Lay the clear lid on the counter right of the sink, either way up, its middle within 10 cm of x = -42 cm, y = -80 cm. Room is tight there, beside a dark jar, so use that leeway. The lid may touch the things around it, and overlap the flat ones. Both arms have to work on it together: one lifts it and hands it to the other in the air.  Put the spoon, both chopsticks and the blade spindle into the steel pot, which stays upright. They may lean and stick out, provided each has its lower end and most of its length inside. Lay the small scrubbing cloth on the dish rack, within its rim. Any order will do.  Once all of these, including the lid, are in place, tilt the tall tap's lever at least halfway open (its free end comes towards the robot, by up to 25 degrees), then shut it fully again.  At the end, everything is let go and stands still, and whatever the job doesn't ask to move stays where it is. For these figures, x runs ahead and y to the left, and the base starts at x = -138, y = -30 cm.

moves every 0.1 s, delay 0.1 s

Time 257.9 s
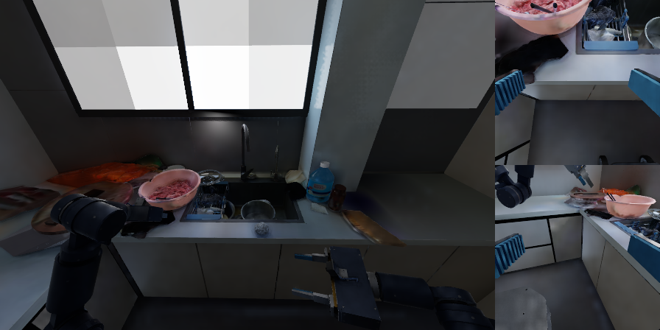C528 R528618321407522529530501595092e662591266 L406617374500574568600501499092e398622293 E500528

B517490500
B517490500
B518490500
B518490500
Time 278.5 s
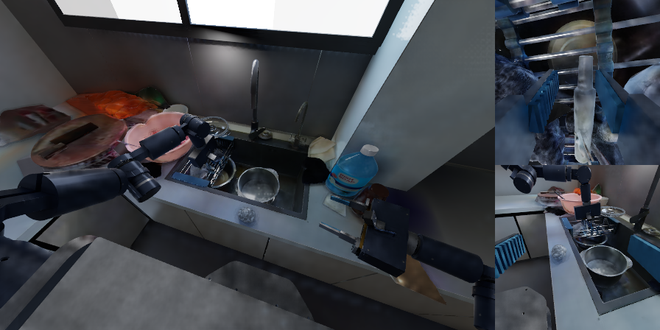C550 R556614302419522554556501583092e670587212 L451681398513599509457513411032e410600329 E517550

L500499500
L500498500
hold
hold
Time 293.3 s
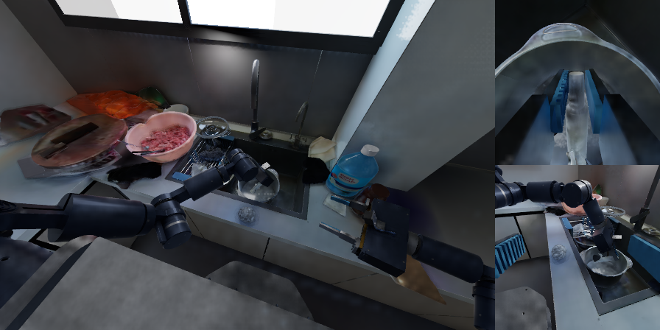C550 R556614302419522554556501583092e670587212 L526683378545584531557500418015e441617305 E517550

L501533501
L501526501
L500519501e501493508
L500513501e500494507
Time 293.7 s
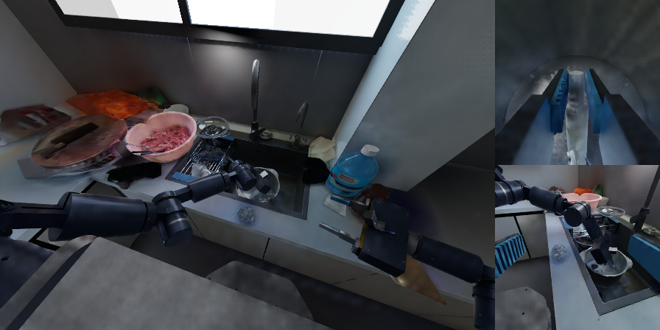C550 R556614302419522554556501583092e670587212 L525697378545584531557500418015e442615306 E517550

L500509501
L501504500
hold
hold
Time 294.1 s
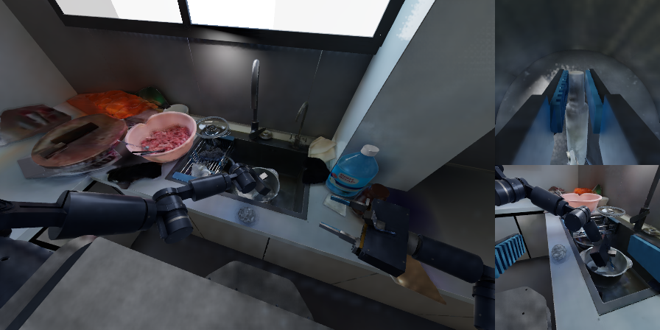C550 R556614302419522554556501583092e670587212 L525701378544584531556500417015e443614308 E517550

hold
L500500500500500500528
L500500500500500500528
L500500500500500500518
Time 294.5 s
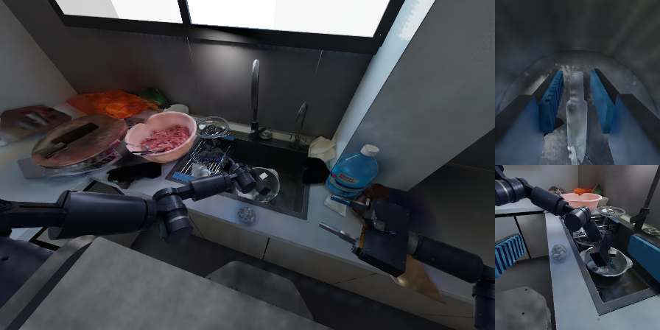C550 R556614302419522554556501583092e670587212 L525701378545584531556500417033e443614308 E517550

hold
hold
hold
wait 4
L500485500500500500540
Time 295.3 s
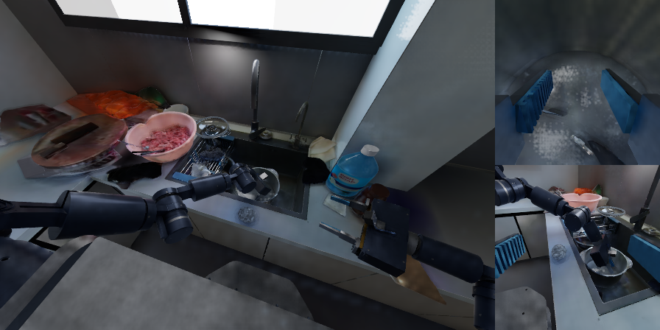C550 R556614302419522554556501583092e670587212 L525701378545584531556500417043e442614308 E517550

L500469500500500500540
L496456498500501501531
L494444496500503501510
L488442492500507502500
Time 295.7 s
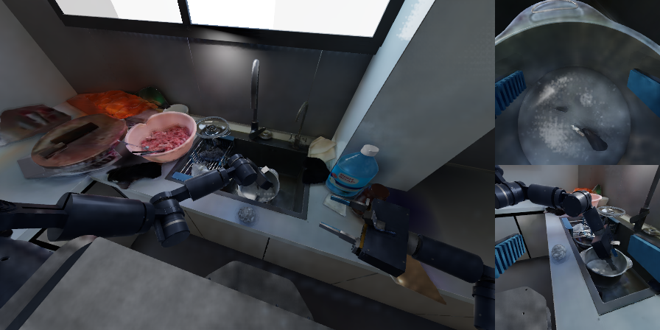C550 R556614302419522554556501583092e670587212 L526684378546584530555500417091e439617307 E517550

L484443489499509503500
L482445487499510503500
L482445487499511503500
L480458477499510503500
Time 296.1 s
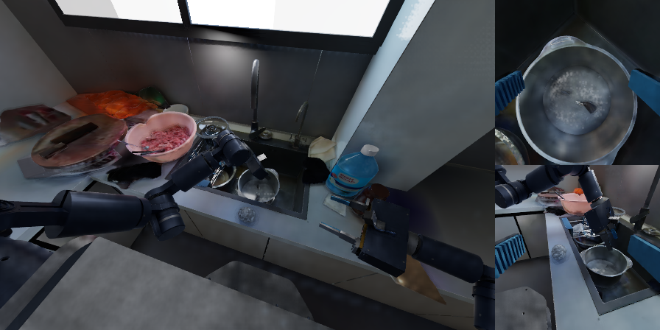C550 R556614302419522554556501583092e670587212 L520662373546585524545501411092e435616310 E517550

L480469467499510503500
L477485455499511504500
L476495447500511503500
L476500443499510503500
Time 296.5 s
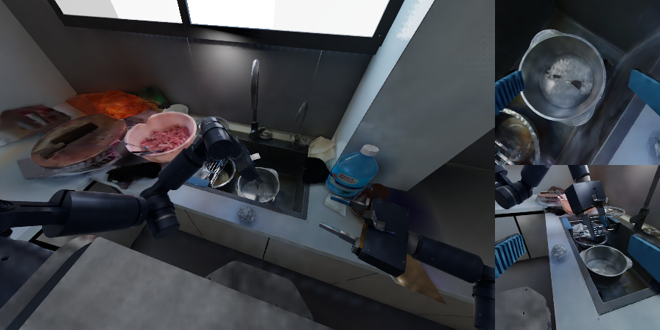C550 R556614302419522554556501583092e670587212 L510646356545588515528502404092e430618311 E517550

L475501442499510504500
L475501442499511504500
L476501442499511503500
L481500454499508502500
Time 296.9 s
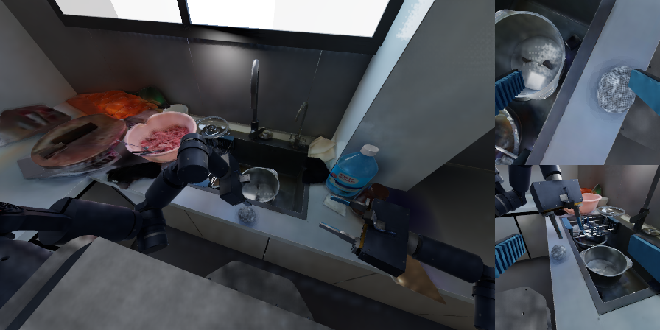C550 R556614302419522554556501583092e670587212 L500646331543590507511502401092e425625303 E517550

L485501465499506502500
L492501482499504501500
L498500496e496499502
L500500500
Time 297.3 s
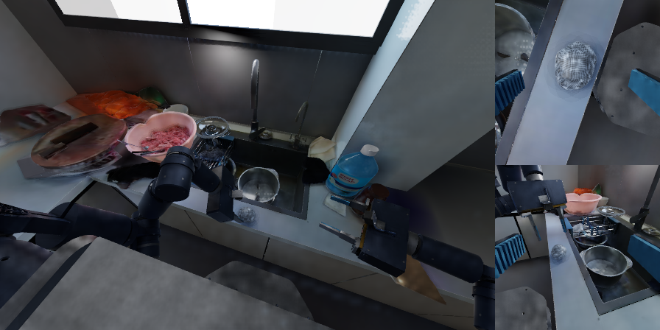C550 R556614302419522554556501583092e670587212 L494646318541591502504501400092e422629299 E517550

hold
hold
hold
L503508501
L506517501
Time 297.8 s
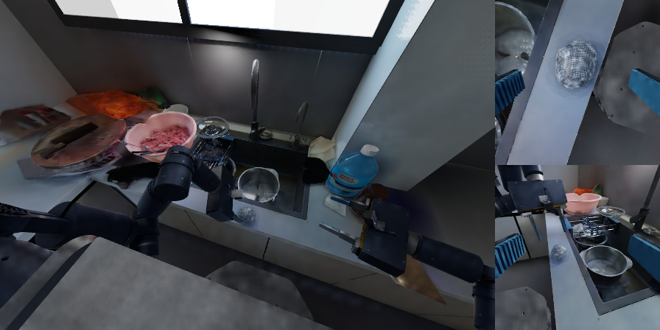C550 R556614302419522554556501583092e670587212 L495647319541591502504501400092e421629299 E517550

L509523501
L511527501
L510524501
L508520500e503506486
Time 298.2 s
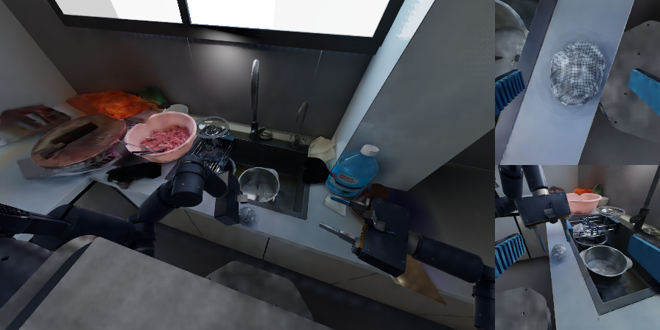C550 R556614302419522554556501583092e670587212 L499657319541591502504501400092e419631296 E517550

L506515500e505505486
L505511499
L503505500
hold
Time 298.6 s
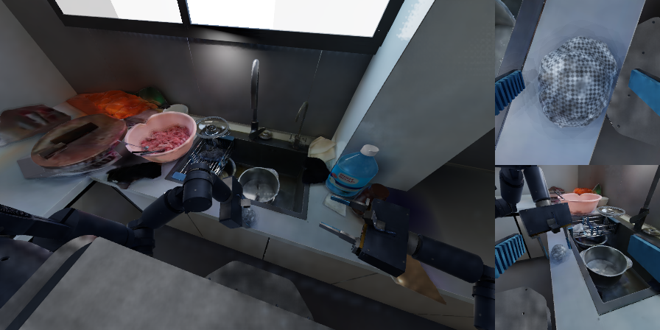C550 R556614302419522554556501583092e670587212 L501663319541591502503501400092e419633293 E517550

hold
hold
L500500500500500500460
L500500500500500500460
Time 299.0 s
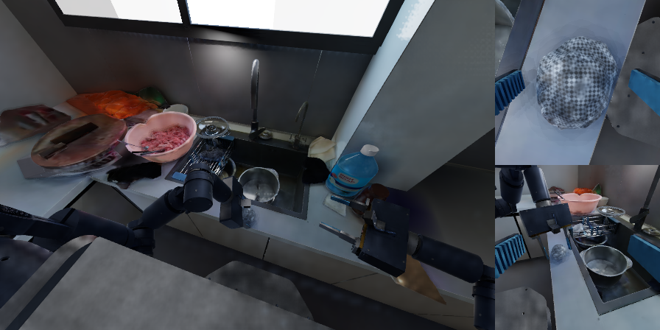C550 R556614302419522554556501583092e670587212 L501663319541591502503501400083e419633292 E517550

L500500500500500500460
L500500500500500500460
L500500500500500500460
L500500500500500500460
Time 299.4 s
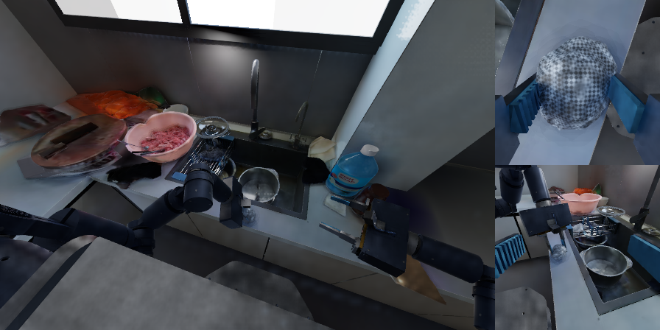C550 R556614302419522554556501583092e670587212 L501663319541591502503501400048e420633293 E517550

L500500500500500500460
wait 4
L500489500501501502490
L499477500502502503490
L499465502502503503490
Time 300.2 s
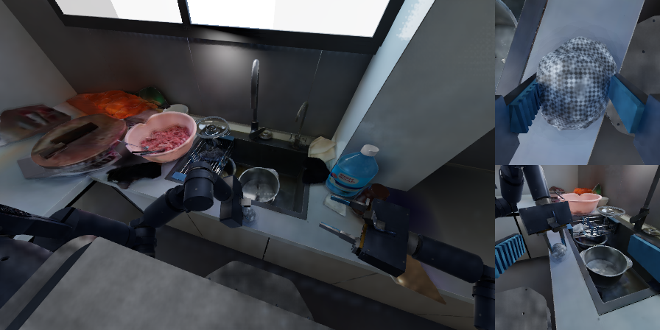C550 R556614302419522554556501583092e670587212 L501661319539592503503502400048e422631294 E517550

L499458503502504504490
L490469518503504504490e517481522
L481481532503504504490e500483526
L474492543502504505490
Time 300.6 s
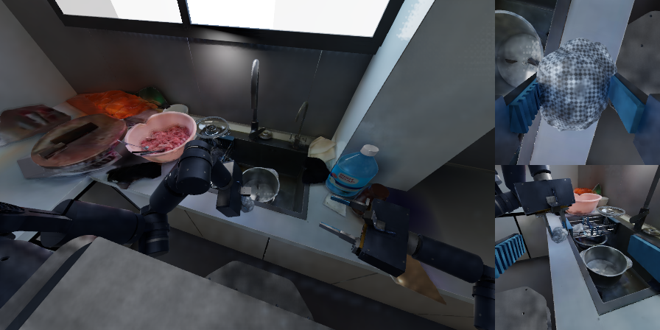C550 R556614302419522554556501583092e670587212 L498646324535594504496505400048e429624303 E517550

L469500552502504505490
L467501554502503505490
L467501554503503504490
L467501554503503504490e471478527
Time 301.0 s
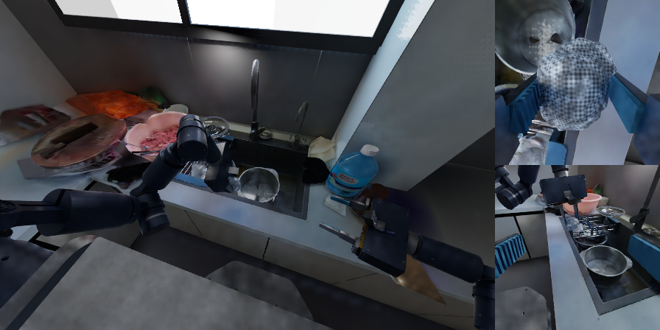C550 R556614302419522554556501583092e670587212 L485646346527596505489508401048e421617315 E517550

L467501554502503505490e474475526
L467501555502504505490
L467501554503503504490
L468502552503503504490
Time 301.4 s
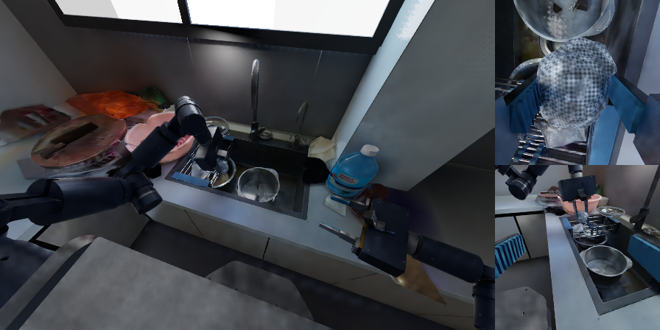C550 R556614302419522554556501583092e670587212 L470647370520598507481511402048e411606325 E517550

L469503551502503505490
L476513541502502503490
L482522531502501501490
L487534521
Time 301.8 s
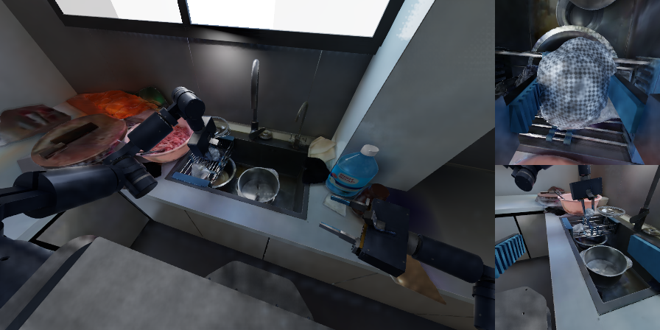C550 R556614302419522554556501583092e670587212 L459652390515598510476513404048e407598331 E517550

L492541513
L494542509
L496540508
L498532505
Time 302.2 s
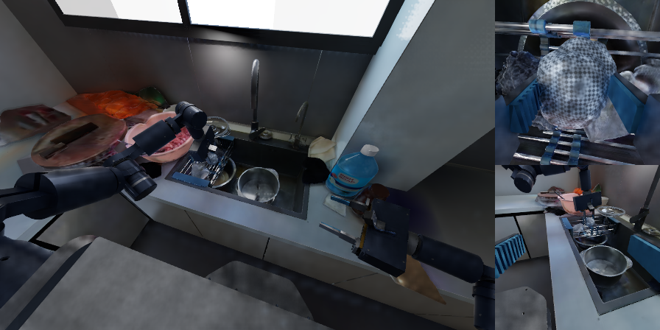C550 R556614302419522554556501583092e670587212 L454669396515598510477514404047e406600330 E517550

L499525503
L499518501
L500512500
L500506500
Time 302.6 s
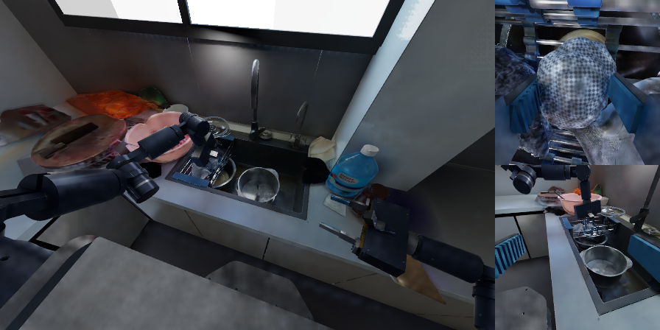C550 R556614302419522554556501583092e670587212 L453678398515598510477514404047e408601329 E517550

hold
hold
hold
L500500500499500500518
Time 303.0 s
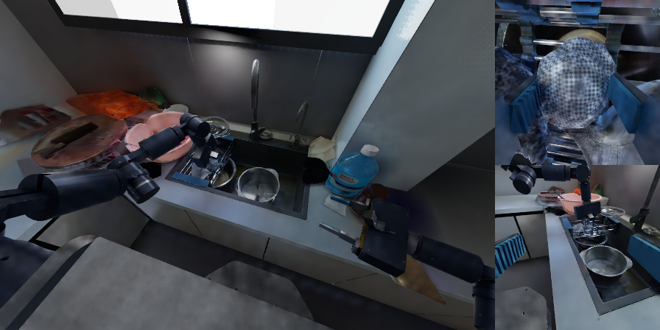C550 R556614302419522554556501583092e670587212 L453679398515598510477514404047e409601329 E517550

L500499500500500500519
L501499501500500500513
hold
hold
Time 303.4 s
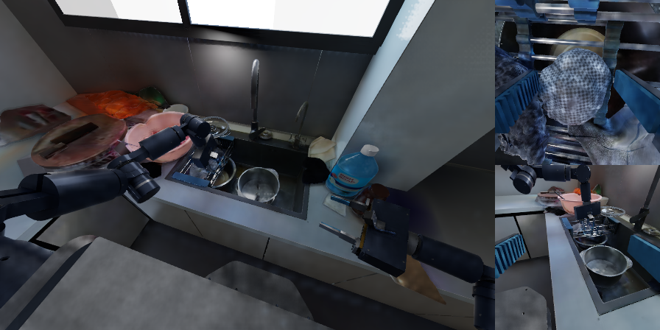C550 R556614302419522554556501583092e670587212 L453680397514599509477513404066e409601329 E517550

hold
hold
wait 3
L500484500
L499469499
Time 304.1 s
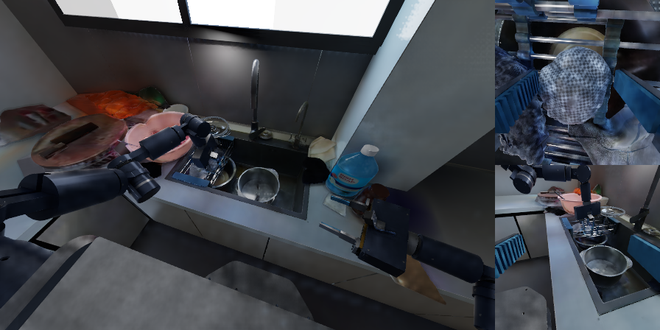C550 R556614302419522554556501583092e670587212 L454679397515598509476513404065e409600329 E517550

L500453499
L499442500
L500440497501496499500
L501442494501492498500
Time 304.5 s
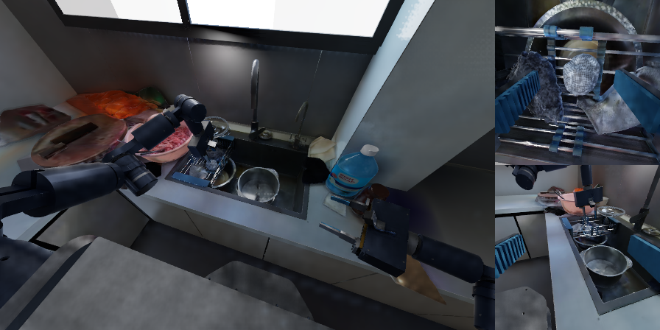C550 R556614302419522554556501583092e670587212 L454657397515598510478513403065e407596332 E517550

L501447490501484497500
L502448488502476495500
L501451486503475495500
L501453484502476495500
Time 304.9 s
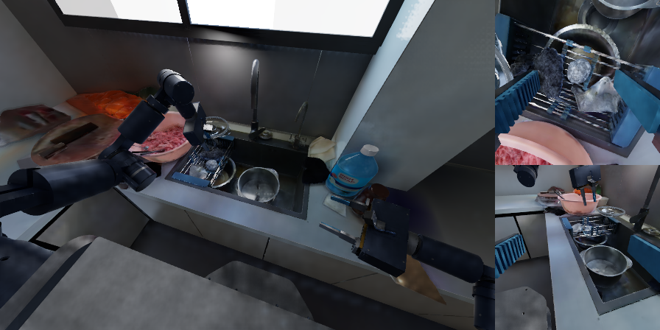C550 R556614302419522554556501583092e670587212 L455633392517597517508516402065e406594333 E517550

L493461484502476494500
L486468485503476494500
L474480485502475495500
L466488486502475495500
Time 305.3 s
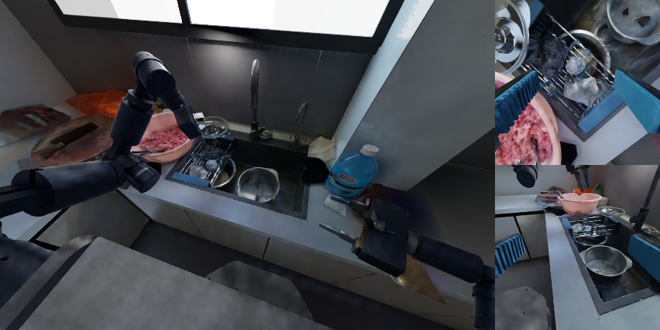C550 R556614302419522554556501583092e670587212 L450617385518595528546517413065e406597331 E517550

L458496486502475495500e476515490
L451502486502475495500e467516488
L448503486502476495500
L450503485501475494500
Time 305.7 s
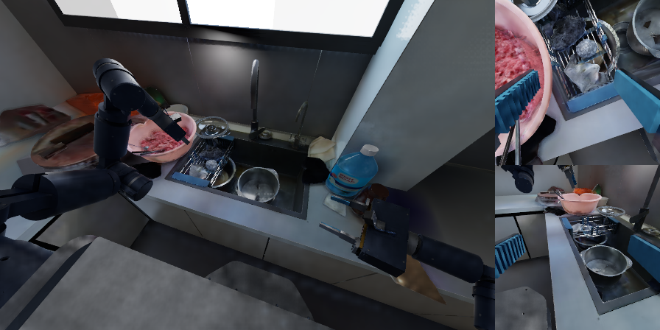C550 R556614302419522554556501583092e670587212 L432615379514592537577513438065e398603326 E517550

L450504485501474494500
L449504485502475495500e465510483
L449503485502475495500e460507482
L449503485502475495500
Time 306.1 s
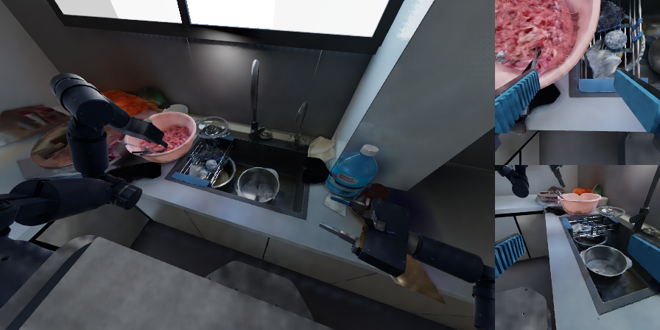C550 R556614302419522554556501583092e670587212 L409616372506590543596506474065e388609319 E517550

L459503488501480496500
L469502491501485497500e478501487
L484500496501492499500e483499492
L496500499
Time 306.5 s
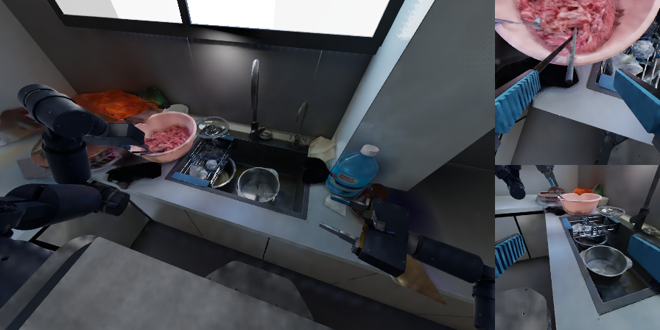C550 R556614302419522554555501583092e670587212 L393617367499589546600501502065e379612313 E517550

hold
hold
L500504501500502499463
L499509501500504499463
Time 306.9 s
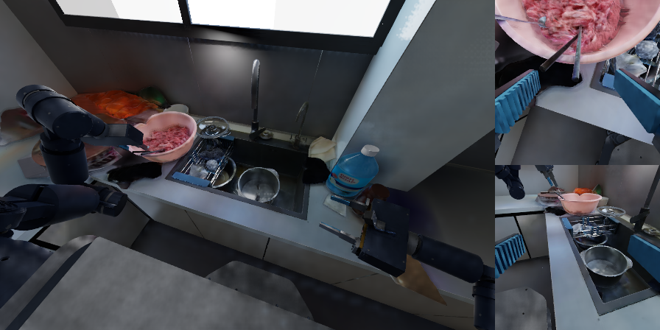C550 R556614302419522554556501583092e670587212 L393618367499589546600501501056e377612312 E517550

L499514503500505500482e479503484
L499518505499505500500e476502481
L498521507499503500500
L501522510
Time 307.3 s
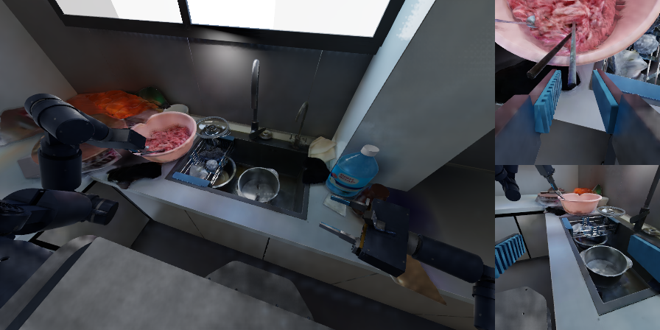C550 R556614302419522554556501583092e670587212 L393624369503589545600500494027e371614306 E517550

L500518508
L499513506e493502491
L500507503e494499495
hold
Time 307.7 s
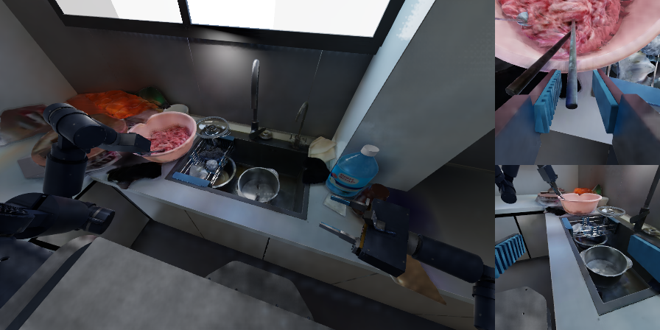C550 R556614302419522554556501583092e670587212 L393631373503589546600500494028e370616302 E517550

hold
hold
L500500500500500500473
L500500500500500500473
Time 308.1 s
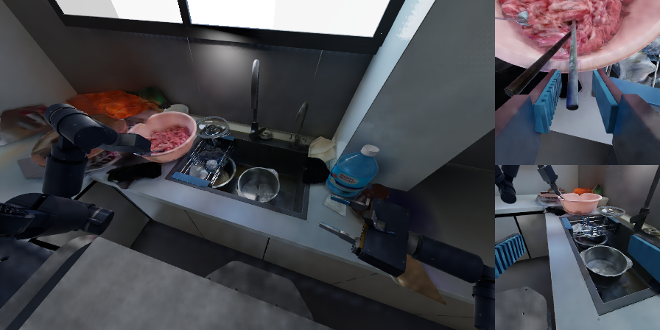C550 R556614302419522554556501583092e670587212 L393631373503589545600500494019e369616301 E517550

L500499500500500500491
L500499500500500500493
L500500500500500500493
L500500500500500500493
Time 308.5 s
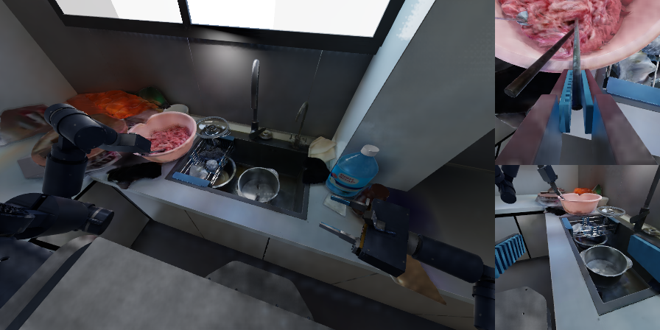C550 R556614302419522554556501583092e670587212 L393631373503589545600500494008e369616302 E517550

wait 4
L500491498
L500483496
L505473508507504499493
L511466520514509498493
L518468525518512497494e495500496
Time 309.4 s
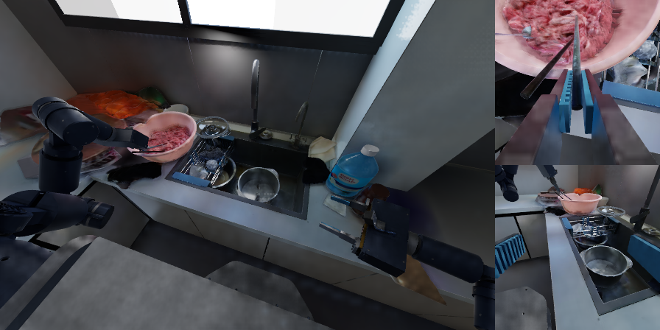C550 R556614302419522554556501583092e670587212 L395623375506586551599500489008e369614304 E517550

L524471527520514497494e499507490
L539482515510515498494
L552492504501517500494
L558496499499518501494
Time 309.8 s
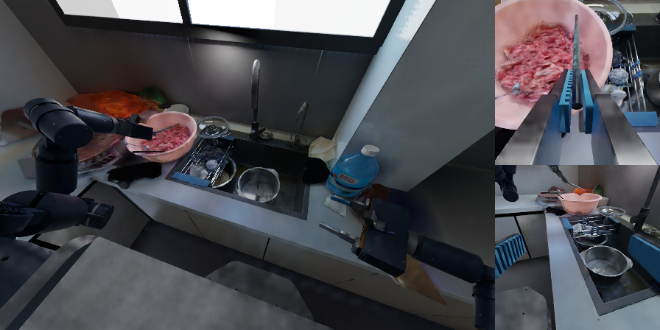C550 R556614302419522554556501583092e670587212 L408612383522574564594501467008e370613305 E517550

L561498496499518501494
L562500495499518500494
L562502495499518500494
L560506495499518501494
